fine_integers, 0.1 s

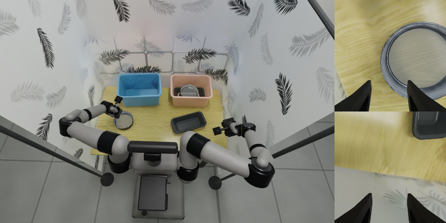R 245 -412 254, 26 8 -96, 92 29 27, 38. L 395 315 136, 32 9 -94, -29 -94 -19, 40. Camera -185 -43 1275, 47 -1 -88, 2 -100 2
24480,-41191,25366,17514,23881,3341,3843,39472,31508,13602,-29174,4805,-4646,3967

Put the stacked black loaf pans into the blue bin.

24458,-41170,25358,17522,23894,3338,4008,39337,30615,13809,-29165,5366,-4603,4027
